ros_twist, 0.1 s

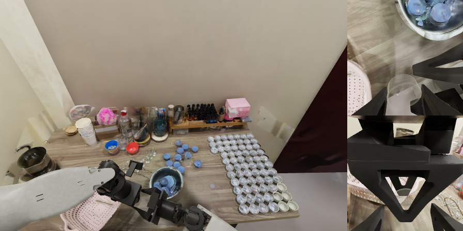R 434 197 121, 36 93 -9, 92 -34 21, 55. L 437 218 125, 16 -15 -98, -36 -93 9, 40. Base. Camera 156 58 748, 76 1 -64, 0 -100 -2

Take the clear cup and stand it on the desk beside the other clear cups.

right_twist: {linear: {x: 0.001, y: 0.038, z: -0.008}, angular: {x: 0.00, y: 0.03, z: 0.03}}
right_gripper: {position: 0.056}
left_twist: {linear: {x: 0.025, y: 0.000, z: 0.032}, angular: {x: -0.01, y: -0.04, z: 0.00}}
left_gripper: {position: 0.038}
cmd_vel: {linear: {x: 0.000, y: 0.000}, angular: {z: 0.00}}
